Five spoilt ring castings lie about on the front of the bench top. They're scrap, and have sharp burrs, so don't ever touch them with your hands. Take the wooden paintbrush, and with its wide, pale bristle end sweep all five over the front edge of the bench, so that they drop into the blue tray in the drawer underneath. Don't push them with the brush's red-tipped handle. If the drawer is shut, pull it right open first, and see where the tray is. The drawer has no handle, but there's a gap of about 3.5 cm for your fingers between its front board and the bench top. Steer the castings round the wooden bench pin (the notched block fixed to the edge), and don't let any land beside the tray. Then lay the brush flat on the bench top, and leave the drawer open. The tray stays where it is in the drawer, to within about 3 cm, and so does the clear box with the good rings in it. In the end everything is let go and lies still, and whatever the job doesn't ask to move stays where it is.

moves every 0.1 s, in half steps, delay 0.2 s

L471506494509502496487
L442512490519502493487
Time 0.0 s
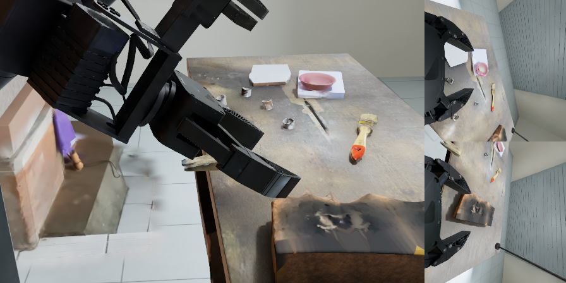C526 R523569378578558521526500403103e402557390 L532569541578558476470501405104e408559532

L430522489516500496489
L427526488515502498495e380432477
L422524491519502497500e370408489
L423528493518502501500
L422530489516502500500
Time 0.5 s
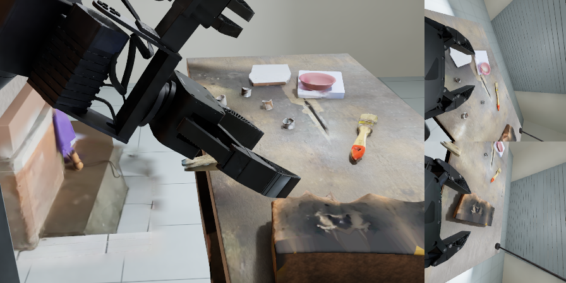C526 R523569378578558521526500403103e402557390 L519570539583554484468520407090e387547526

L421526485519502497500e400370510
L421532487516502502500
L421534485516504502500
L422528489519502497500e450382507
L423530487516502500500e464392517
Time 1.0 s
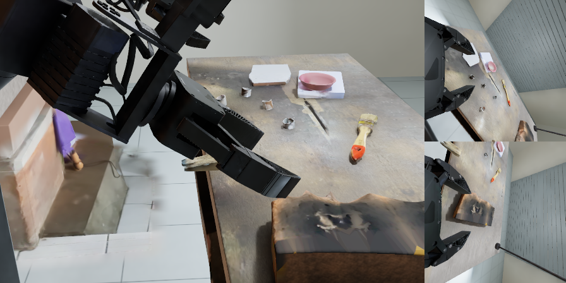C526 R523569378578558521526500403103e402557390 L503572536586550491469538413090e366521525

L423534485518504501500
L423532485521504498500
L434532490515502498500e491434525
L440538492519502497500e499452541
L439544481526508495500
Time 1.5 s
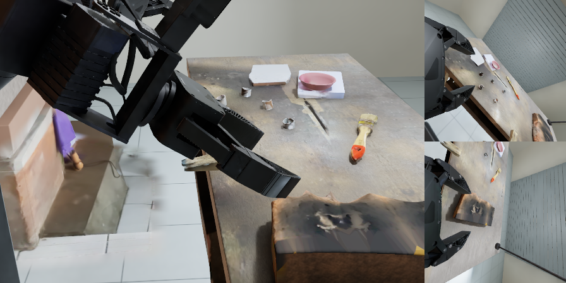C526 R523569378578558521526500403103e402557390 L487577535589546499471554421090e359502526

L445554481527506493500
L458558488527504491500e506520524
L477560492527504491500e513540537
L487566486527508491500
L501566490528504489500
